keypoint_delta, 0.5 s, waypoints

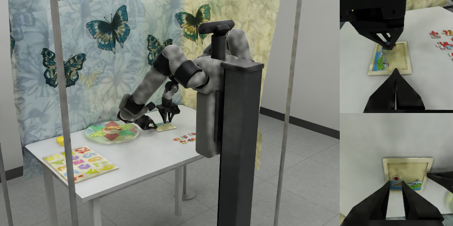R -14 789 2036, 1 100 0, -88 1 -47, 28. L -78 802 1982, 72 55 41, 46 6 -88, 0. Camera 818, 0 34 94, 100 0 0

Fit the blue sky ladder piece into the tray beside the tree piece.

R496504516493501497503500502 L502518489499505493499506493
